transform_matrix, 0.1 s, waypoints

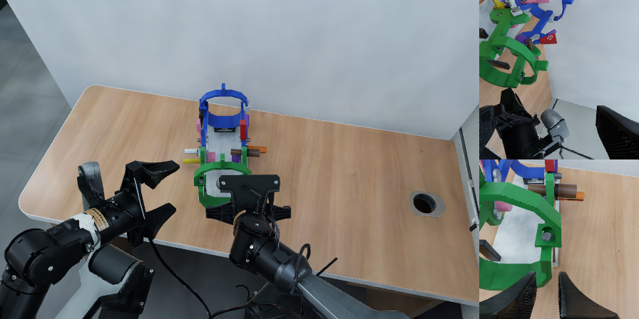R 192 -65 117, 71 15 -69, 20 -98 -1, 21. L 112 62 259, 79 -50 -35, 37 -6 93, 90. Camera -178 -117 807, 56 11 -82, 20 -98 1
right matrix: 0.677 0.203 0.708 0.192 0.135 -0.979 0.151 -0.065 0.724 -0.006 -0.690 0.117; gripper: 0.021
left matrix: 0.486 0.371 0.792 0.112 0.863 -0.061 -0.501 0.062 -0.137 0.927 -0.350 0.259; gripper: 0.090

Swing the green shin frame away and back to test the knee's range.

right matrix: 0.675 0.200 0.710 0.193 0.132 -0.980 0.150 -0.063 0.726 -0.008 -0.688 0.116; gripper: 0.022
left matrix: 0.486 0.370 0.791 0.112 0.863 -0.063 -0.501 0.063 -0.136 0.927 -0.350 0.258; gripper: 0.091
